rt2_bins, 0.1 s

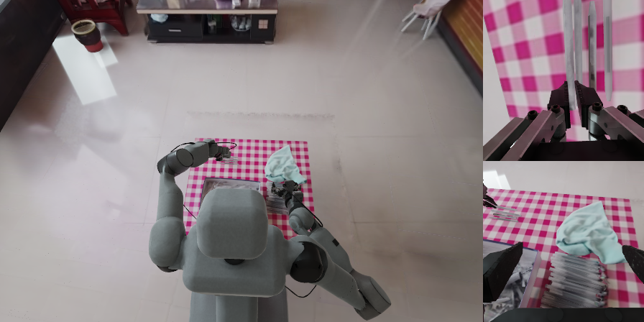R 420 -205 270, 80 13 -58, 15 -99 -2, 100. L 695 138 42, 40 -13 -91, -91 7 -41, 8. Camera -134 -32 1446, 49 3 -87, 5 -100 -1

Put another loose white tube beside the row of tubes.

0 128 128 128 128 128 128 0 130 127 125 127 127 128 255
